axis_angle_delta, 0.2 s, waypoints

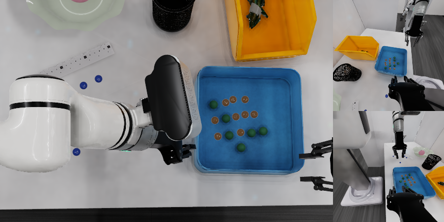R 218 -251 127, 2 66 -75, 100 -3 1, 32. L 268 -51 136, 9 -49 -87, -98 -17 0, 27. Camera 149 2 850, 22 -3 -98, -1 -100 3

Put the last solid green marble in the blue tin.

done
